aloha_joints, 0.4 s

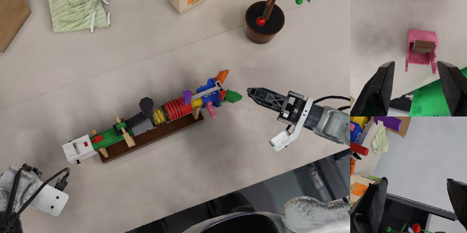R joints -53 -111 84 -23 -30 -15 -43, 274 -172 216, 70 71 -9, -19 30 94, 64. L joints -101 91 -121 14 14 -38 -48, 268 326 98, 21 17 -96, -70 72 -3, 44. Camera 66 65 940, 28 -10 -96, -33 -94 0
[-1.764, 1.580, -2.103, 0.244, 0.247, -0.656, -0.833, 0.56, -0.932, -1.933, 1.459, -0.398, -0.523, -0.260, -0.758, 0.80]

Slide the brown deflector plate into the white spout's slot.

[-1.737, 1.612, -2.115, 0.231, 0.418, -0.713, -0.701, 0.55, -0.924, -1.939, 1.467, -0.383, -0.511, -0.275, -0.766, 0.81]
